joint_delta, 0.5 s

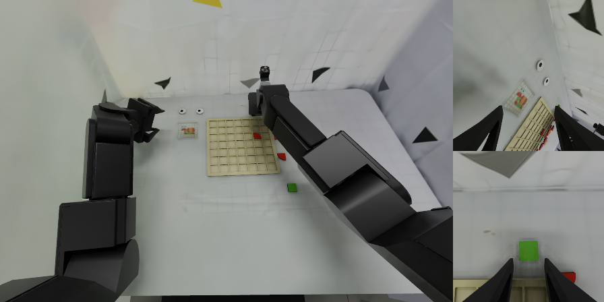R joints -35 4 37 -61 -23 -27 57, 691 -89 30, 53 2 -85, 5 -100 1, 35. L joints 16 -7 4 94 55 53 -61, 600 232 80, 60 -36 -71, 62 -36 70, 59. Torso joints 60. Base. Camera 220 24 555, 50 0 -87, 0 -100 0

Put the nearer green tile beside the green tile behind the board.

R673603519185575397608523 L500500500500500500500501 B500500502
